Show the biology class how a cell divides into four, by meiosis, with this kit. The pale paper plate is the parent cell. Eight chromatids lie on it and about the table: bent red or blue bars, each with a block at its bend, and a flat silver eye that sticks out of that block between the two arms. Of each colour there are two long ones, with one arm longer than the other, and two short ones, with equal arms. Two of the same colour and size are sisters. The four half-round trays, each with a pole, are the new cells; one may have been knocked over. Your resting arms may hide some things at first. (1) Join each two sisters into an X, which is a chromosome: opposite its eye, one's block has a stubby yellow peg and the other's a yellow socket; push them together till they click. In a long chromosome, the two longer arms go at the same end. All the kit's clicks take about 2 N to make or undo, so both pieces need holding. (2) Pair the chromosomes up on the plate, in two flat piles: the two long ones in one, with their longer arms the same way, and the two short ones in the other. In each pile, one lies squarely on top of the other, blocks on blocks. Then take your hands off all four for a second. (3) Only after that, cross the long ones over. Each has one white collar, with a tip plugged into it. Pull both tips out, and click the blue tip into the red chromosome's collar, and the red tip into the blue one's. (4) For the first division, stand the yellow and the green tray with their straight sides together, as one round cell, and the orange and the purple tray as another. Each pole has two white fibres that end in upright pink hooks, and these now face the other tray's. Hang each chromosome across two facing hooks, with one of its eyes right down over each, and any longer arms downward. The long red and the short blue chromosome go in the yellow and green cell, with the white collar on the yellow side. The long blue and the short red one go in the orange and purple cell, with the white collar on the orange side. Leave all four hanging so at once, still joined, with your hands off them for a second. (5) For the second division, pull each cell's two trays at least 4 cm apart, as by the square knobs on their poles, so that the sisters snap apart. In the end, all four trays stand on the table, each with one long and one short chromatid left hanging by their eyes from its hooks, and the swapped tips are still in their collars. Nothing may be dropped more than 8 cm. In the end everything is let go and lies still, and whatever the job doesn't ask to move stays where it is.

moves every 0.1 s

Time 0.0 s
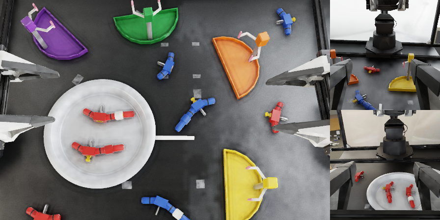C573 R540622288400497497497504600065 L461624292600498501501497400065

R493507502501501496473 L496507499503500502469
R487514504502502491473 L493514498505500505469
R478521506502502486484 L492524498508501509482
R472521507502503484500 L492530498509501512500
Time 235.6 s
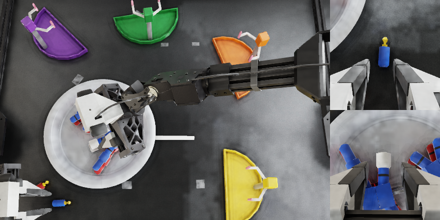C573 R462688289438574474460499592036 L439695256565576505510499400026

R499497502
R500498501
R499498501
R499497501
hold
R499497500
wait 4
R498501499500500500491 L504503498500503500500
R498505497500500500491 L507507496500507500500
R498504497499501500494 L508515499500505500500
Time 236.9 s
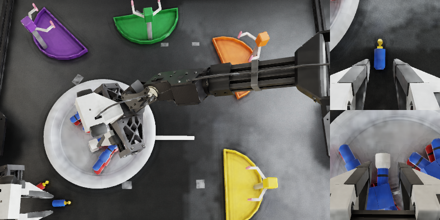C573 R462688289437573474460498592028 L441696255565576502505498400026

R499505497 L508519502
R499505497 L505515502
R500505498 L503510503
R500505498 L502507502
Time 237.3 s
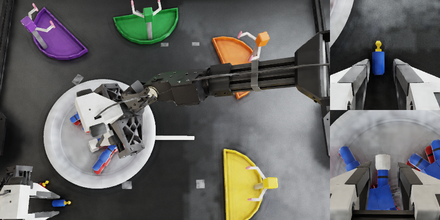C573 R462687289437573474461498592027 L442700255566575501503498400026

R498508498 L502505502
R498511497 L501503503
R497513497 L501502502500499501493
R496512497 L500502503500499501493
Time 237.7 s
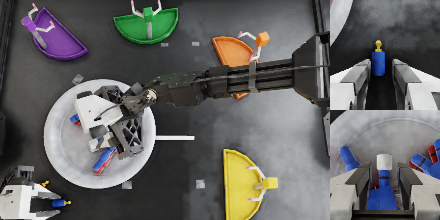C573 R462689288437573474461499592027 L442701255565576501503498400022

R496509499 L500502503
R496510499 L500502503
R496510499 L501501502
R497511498 L500501503
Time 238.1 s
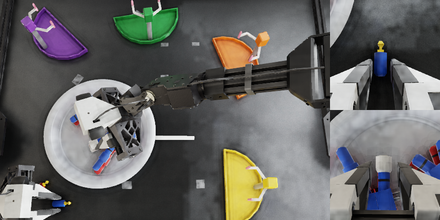C573 R461691288437573474461499592027 L443701255565576501504498400020

R497510498
R496508499
R497506499
R498506499
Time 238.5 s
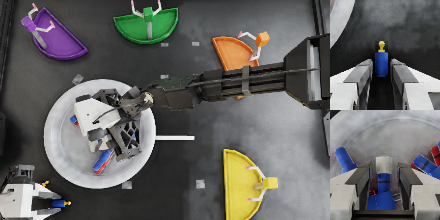C573 R460693287437573474461499592027 L443701255565576501504498400020

R498505499
R499505499
R499505499
R499504499
R499503499
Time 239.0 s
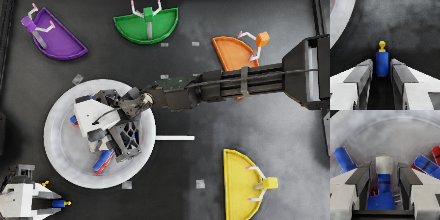C573 R460694287437573474461499592027 L443701255565576501504498400020

R499502499
hold
hold
R500500500500500500472 L500500500500500500481
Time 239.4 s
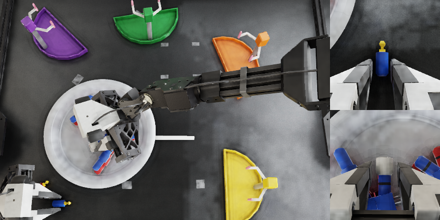C573 R460694287437573474461499592023 L443701255565576501504498400017

R500501500500500500472 L500500499500500500481
R500500501500500500482 L500500500500500500488
R500501500500500500482 L500500499500500500488
R500501501500500500482 L500500499500500500488
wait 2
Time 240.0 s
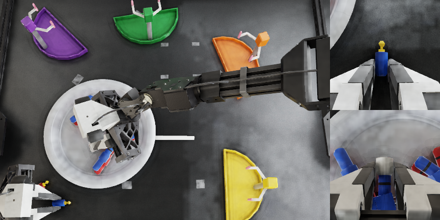C573 R460694287437573474460499592018 L443701256565576501504499400013

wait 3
R501502500 L500492500
R503505500 L500484500
R504508501 L502475509499495500490
R506510502 L504472520499489500490
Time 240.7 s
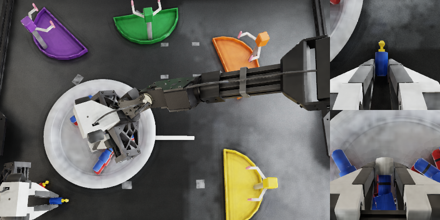C573 R459694287436572474460498592018 L442696258565576504505500400013

R507512501 L508479532498484500490
R508513500 L510488538498482500490
R509514500 L509495539499485500490
R510516500 L507505535500487500490
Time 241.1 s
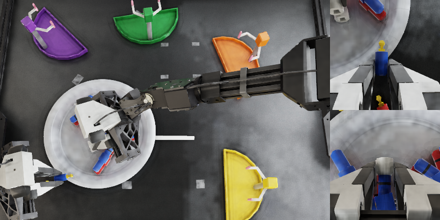C573 R459694287435571474460498592018 L445692270563576515524499403013

R510516500 L506511528500489500490
R511519500500500496490 L505514523500491500490
R511518500500500496490 L503509514501495500490
R511517500501499496490 L502509510501496501490
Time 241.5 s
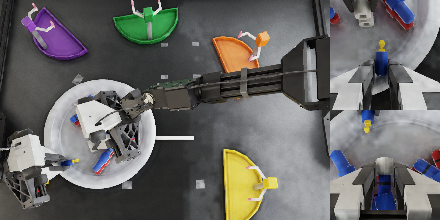C573 R459694287434571474461498592018 L447695277561576521534498406013

R510516500500499496490 L502511509501496501490
R511518500500499496490 L502512510500496501490
R510517500501499496490 L501510509500497500490
R510517500501500496490 L501507506
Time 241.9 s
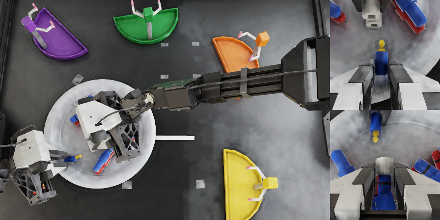C573 R459694287434570474460497592018 L448698279560576523539498408013

R511517499500500496490 L502506506501499501490
R511518501500500496490 L504505506
R510517501500500496490 L506504506
R511518500500499495490 L506504505500499500490
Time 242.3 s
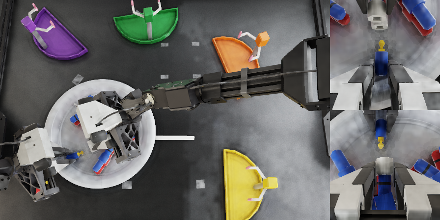C573 R459694287434570474461497592018 L448700282559577525539499408013

R511517500500499495490 L505502502
R511517499500499495490 L504501500
R511518500500500495490 L503500499
R511518500500499495490 L503500499
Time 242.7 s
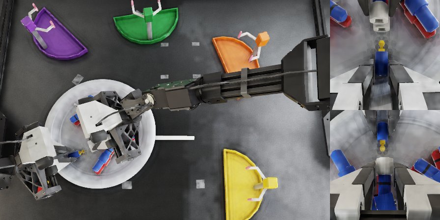C573 R459694287434570474461497592018 L449700282559577525539499408014

R511518500500499495490 L503500499
R511518500501499495490 L503500499
R511518500500499495490 L503500499
R511518499500499495490
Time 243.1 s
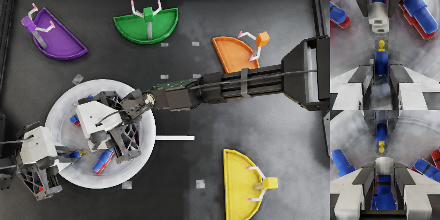C573 R459694287434570474461497592018 L449700282559577525540499408014

R510517500500499496490
R511518501500499496490
R511518501500500495490
R511518500500500495490
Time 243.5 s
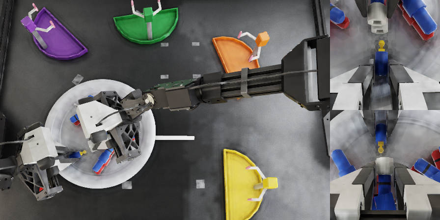C573 R459694287434570474461497592018 L450700282559577525540499408014

R511518500500499495490
R511519501501499495490 L500500501
R510518501500499496490 L500501503
R511519499500499495490 L502501503
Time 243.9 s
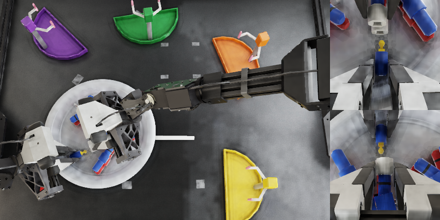C573 R459694287434570474461497592018 L450700282559577525540498408014

R511518501500500495490 L502501504
R510518500500500495490 L503500502
R510518501500500495490 L504500502
R510518499500499496490 L503500501
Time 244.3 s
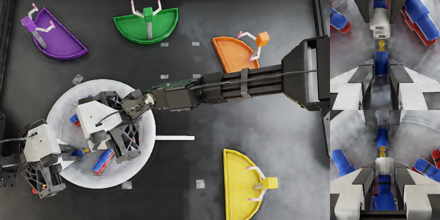C573 R459694287434570474461497592018 L451700283559577525540498409014

R510518500500499496490
R511518500500499495490
R511518500500499495490
R511518501500499495490
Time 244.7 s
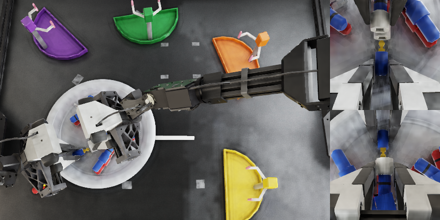C573 R459694287434570474461497592018 L451700283559577525540498409014

R511518501500499495490
R510518501500499495490
R510518500500499495490
R510518500500499496490 L502500500
R510517500500499496490 L503499501
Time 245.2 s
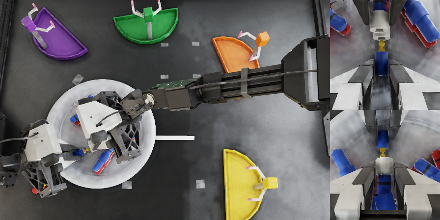C573 R459694287434570474461497592018 L452700283559577525540499408014

R511518500500500495490 L504499501
R510518500500500495490 L504499502
R510518500500500495490 L504499502
R510519501500499495490 L503499502
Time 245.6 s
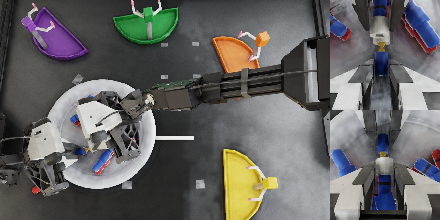C573 R459694287434570474461497592018 L453700284559577525540499408014

R510517501500499496490 L504499501
R511518500500499496490 L504499501
R510518501500500496490 L505499502
R510518500500500495490 L507499503
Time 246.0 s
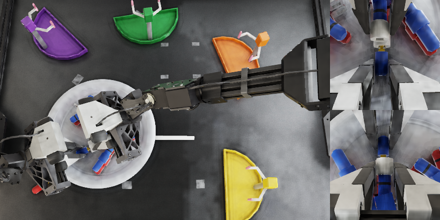C573 R459694287434570474461497592018 L454700284559577525540499408014

R510518500500500495490 L507499503
R510518500500499495490 L508499502
R510517501501499496490 L506499501
R510517501501499496490 L504499501
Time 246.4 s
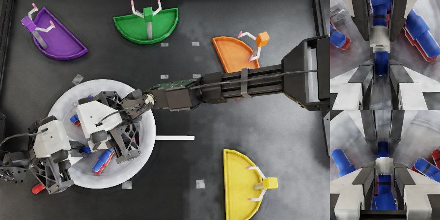C573 R459694287434570474461497592018 L455700285559577525540499408014

R510518501500499496490 L503498501
R510517499500499495490 L503498501
R510517500500500495490 L503498501
R511519500500499495490 L503498501
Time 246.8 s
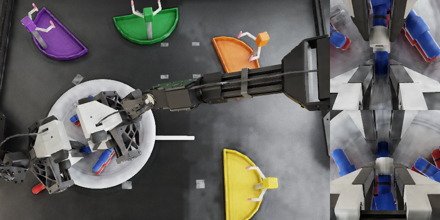C573 R459694287434570474461497592018 L455700285559577525540499408014

R509517500500499496490 L502498501
R510518499500499496490 L502498501
R510517500500500496490 L503498501
R510519500500500495490 L503498501
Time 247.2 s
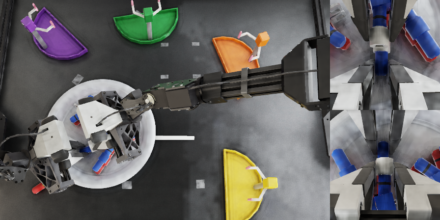C573 R459694287434570474461497592018 L455700285559577525540499408014

R510517500500500495490 L502498501
R511518500500499495490 L503498500
R510517500500499496490 L503498500
R510518500500499496490 L502498501
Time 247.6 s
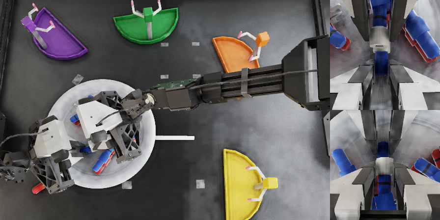C573 R459694287434570474461497592018 L455700285559577525540499408014

R510518500500499496490
R510518500500500495490 L502498500
R510517501500500495490 L502498500
R510518500500499495490 L502498500
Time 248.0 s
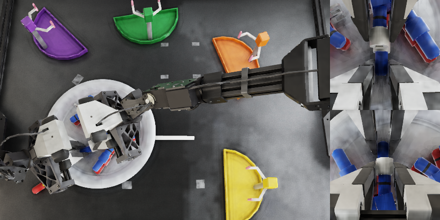C573 R459694287434570474461498592018 L455700285559577525540499408014

R510518500500499496490 L502498501
R509518500500499496490 L501499500
R510518499500499496490 L502498500
R510518500500500495490
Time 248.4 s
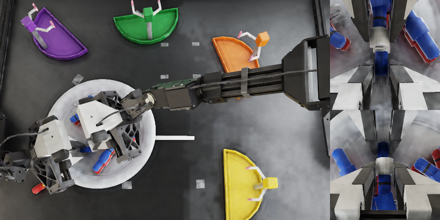C573 R459694287434570474461497592018 L456700285559577525540499408014

R510517499500500494490 L500499500500500499514
R510516500500500493490 L499499499500500499514
R510516499501499493490 L498499499500501499510
R510516499501498494490 L497500499
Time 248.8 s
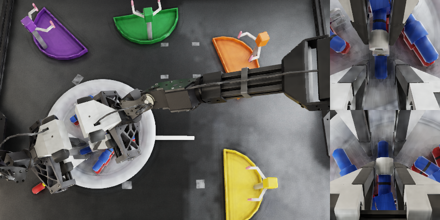C573 R460694287436572474462498592018 L456700285560576525540499408026

R509516499501498495490 L490494497
R509516499500499496490 L484487494
R509515500500499496490 L477480490500498501500
R509516500500499496490 L472477487500496502500
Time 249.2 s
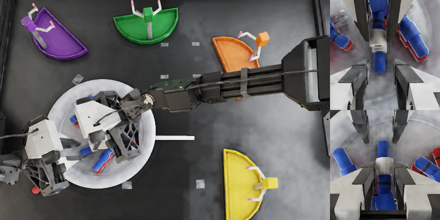C573 R460694287436572474461498592018 L453693283561575526541499409026

R509516500500499496490 L467483481500494502500
R509515499500499496490 L463491476499493502500
R509516499500500496490 L464494471499494502500
R509516499500499496490 L465498471500495501500
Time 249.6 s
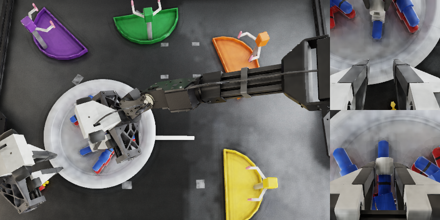C573 R460694287436572474461498592018 L442688275558576531549498413026

R509516499500499496490 L467503473500495501500
R509516500500500496490 L471505477501496501500
R509516499500500496490 L480505486
R509515500500500496490 L484508489501498501500
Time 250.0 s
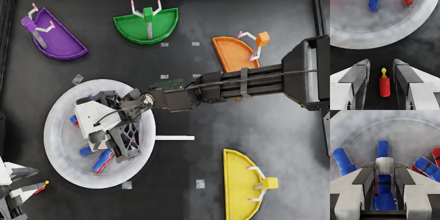C573 R460694287436572474461498592018 L435689268556576533553498415026

R509516501500499496490 L486510490501498501500
R509516500500499496490 L486510489501499500500
R509516499500499496490 L487509492501499500500
R509515500500500496490 L490507495
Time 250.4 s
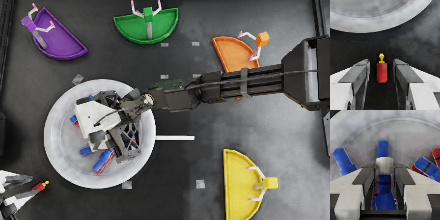C573 R460694287436572474461498592018 L431691265555576535556498417026

R509516499500500496490 L492507497
R509516499500500496490 L493508497501500501500
R509516499500499495490 L492508497
R509516500500500496490 L492509496501500501500
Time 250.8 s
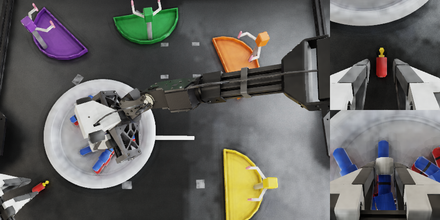C573 R460694287436572474461498592018 L429693264554576536558498418026

R509515500500500496490 L492509496
R509515500500500496490 L494507497
R509516500500499496490 L495504499
R509516499500499496490 L496503500
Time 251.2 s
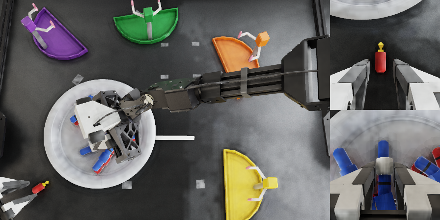C573 R460694287436572474461498592018 L429694263554576537558499419026

R509516500500500496490 L496503501
R509516499500500496490 L496503501
R509516500500499496490 L496503501
R509516500500500496490 L497503502
R509516500500500496490 L498502502
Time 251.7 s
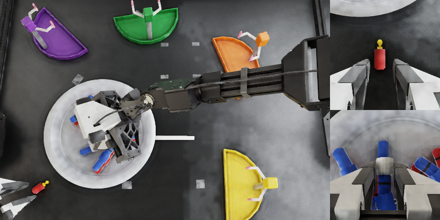C573 R460694287436572474461498592018 L428695262554576536557498418026

R509516500500500496490 L499502503
R509516501500500496490 L499501502
R509516500500499496490 L499500502
R509516500500500496490
R509516500500500496490
R509515500500500496490
R509516501500500496490
R509515500500500496490 L501503501
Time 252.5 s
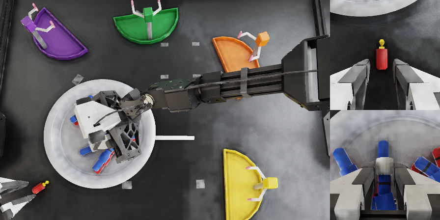C573 R460694287436572474461498592018 L428695262554576536557499418026

R509516500500500496490 L503505501499499500500
R509516500500500496490 L502505502
R509516500500500496490 L502503502
R509516501500500496490 L502501502
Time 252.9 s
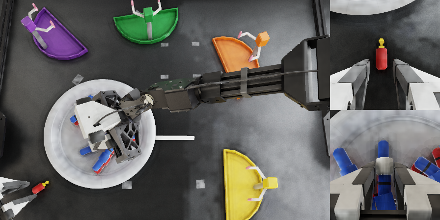C573 R460694287436572474461498592018 L428696262554576536557498418026

R509515501500500496490 L502501501
R509516501500500496490 L502504502
R509516500500500496490 L503506502
R510516499500499496490 L503508503
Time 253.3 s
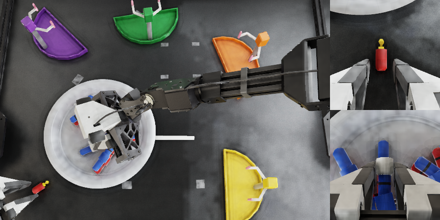C573 R460694287436572474461498592018 L428697263554576536557498418026

R509515500500500496490 L503508503
R509516500500500496490 L503506502
R509516500500500496490 L502506502
R509516500500500496490 L503507502
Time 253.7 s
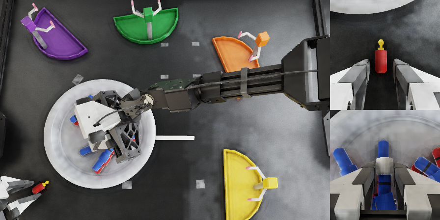C573 R460694287436572474461498592018 L429699263554576536557498418026

R509516501500500496490 L503506502
R509516500500500496490 L502505502
R509516500500500496490 L502505503
R509516499500499496490 L501504503
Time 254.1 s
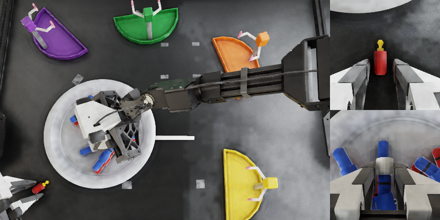C573 R460694287436572474461498592018 L430701263554576536557498418026

R510517499500499495490 L501502502
R509516501500500496490 L501501502
R509516500500500496490 L501501502
R509515500500500496490 L501500501
R509516499500499496490 L500500501500500500493
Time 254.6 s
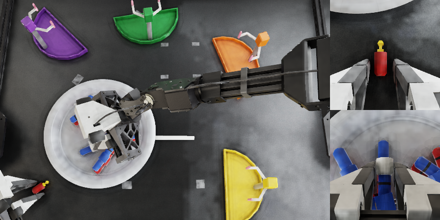C573 R460694287436572474461498592018 L430702264554576536557499418025

R509516500500500496490 L500500501500500500494
R509516500500500496490
R509515500500500496490
R509515499500499496490
R509516500500500496490
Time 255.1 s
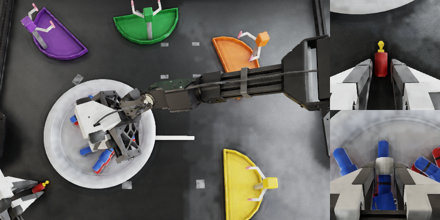C573 R460694287436572474461498592018 L430702264554576536557499418020

R509515500500500496490 L500500500500500500480
R509516500500500496490 L500500501500499500480
R509516500500500496490 L500500500500499500488
R509516500500500496490 L500500500500500500488
R509516500500500496490 L500500499500500500488
R509516499500499496490
R510516499500499496490
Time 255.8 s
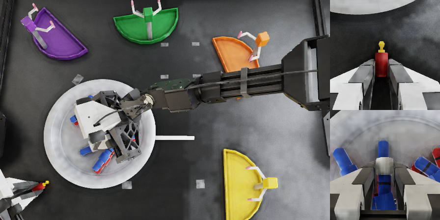C573 R460694287436572474461498592018 L430702264554576536557499418013

R509516500500500496490
R509516500500500496490
R510517500500500495490
R509515500500500496490
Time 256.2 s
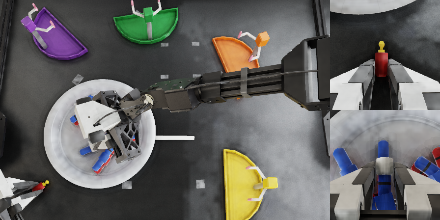C573 R460694287436572474461498592018 L430702264553576536558499418013

R509515500500499496490
R509516500500499496490
R509516499500499496490
R509516500500500496490 L500492501
